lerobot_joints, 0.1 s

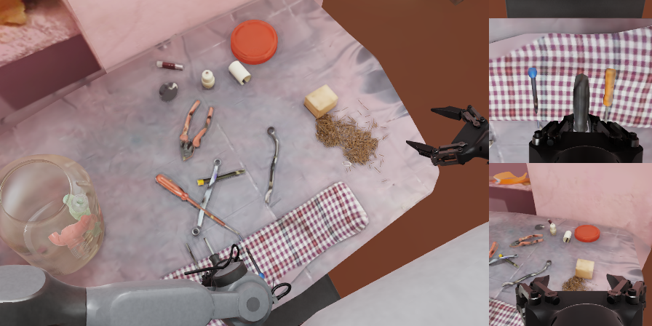R joints 84 -73 -86 116 5 -29 -80, 301 -448 257, 75 33 -56, 40 -92 -1, 89. L joints 0 -70 93 -113 59 27 76, 262 24 35, 32 2 -95, -5 100 0, 23. Camera 124 30 1110, 29 -15 -95, -45 -89 0
{"right_j1.pos": 84.1, "right_j2.pos": -72.9, "right_j3.pos": -85.6, "right_j4.pos": 115.6, "right_j5.pos": 4.8, "right_j6.pos": -29.2, "right_j7.pos": -79.8, "right_grip.pos": 100, "left_j1.pos": 0.5, "left_j2.pos": -69.9, "left_j3.pos": 92.9, "left_j4.pos": -112.5, "left_j5.pos": 58.8, "left_j6.pos": 27.3, "left_j7.pos": 76.0, "left_grip.pos": 26}

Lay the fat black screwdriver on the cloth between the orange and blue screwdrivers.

{"right_j1.pos": 84.1, "right_j2.pos": -72.9, "right_j3.pos": -85.6, "right_j4.pos": 115.6, "right_j5.pos": 4.8, "right_j6.pos": -29.2, "right_j7.pos": -79.8, "right_grip.pos": 100, "left_j1.pos": 1.3, "left_j2.pos": -70.0, "left_j3.pos": 93.3, "left_j4.pos": -111.4, "left_j5.pos": 58.9, "left_j6.pos": 26.8, "left_j7.pos": 74.8, "left_grip.pos": 41}
